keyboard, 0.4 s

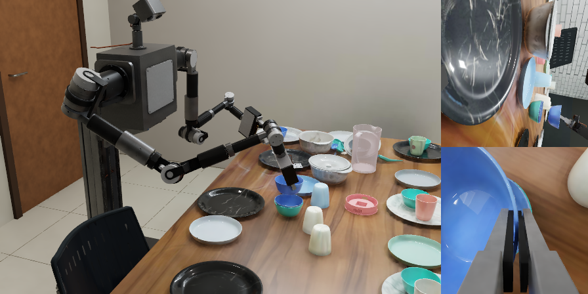R 273 760 1656, 36 89 29, 16 25 -95, 2. L 232 802 2377, 64 34 -69, 23 -94 -25, 82. Camera 907, 0 34 94, 100 0 0

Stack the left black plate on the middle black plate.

R> d3 f1 e1 j1 x2
